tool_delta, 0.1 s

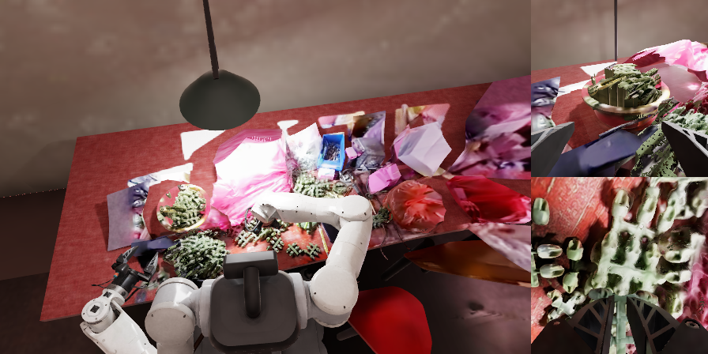R 0 1218 531, 0 99 14, -83 -8 56, 10. L -453 1107 363, 31 27 91, 94 1 -33, 80. Camera 1260, 0 85 53, 100 0 0

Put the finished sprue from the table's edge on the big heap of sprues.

R501500499500500500510
